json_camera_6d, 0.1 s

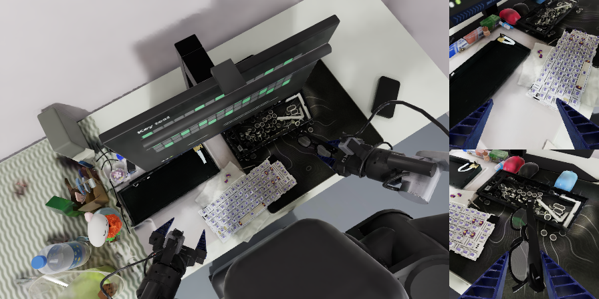R 313 0 942, -65 -25 72, 53 -82 19, 49. L -107 225 868, 28 -60 75, 94 34 -7, 95. Camera 1014, 0 -23 -97
{"right": {"position": [0.313, 0.000, 0.942], "rotation": [-0.547, -0.508, -0.665, 0.533, -0.824, 0.191], "gripper": 0.049}, "left": {"position": [-0.107, 0.225, 0.868], "rotation": [0.215, -0.725, -0.655, 0.936, 0.343, -0.073], "gripper": 0.095}}

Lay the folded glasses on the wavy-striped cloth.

{"right": {"position": [0.289, 0.017, 0.938], "rotation": [-0.574, -0.454, -0.681, 0.439, -0.873, 0.212], "gripper": 0.042}, "left": {"position": [-0.096, 0.219, 0.869], "rotation": [0.276, -0.704, -0.654, 0.897, 0.433, -0.088], "gripper": 0.094}}
